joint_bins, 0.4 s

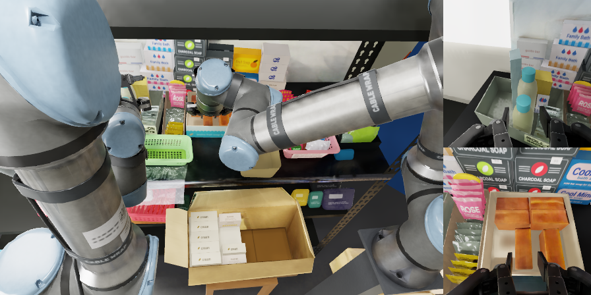R joints -22 -113 -109 -37 62 68, 463 60 89, 50 -2 -86, -5 -100 0, 40. L joints -94 -96 -156 41 105 -10, 435 304 174, 84 20 -50, 23 -97 0, 47. Camera -175 125 725, 62 -11 -78, -11 -99 6

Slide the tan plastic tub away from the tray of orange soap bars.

128 128 128 128 128 128 117 128 128 128 128 128 128 135
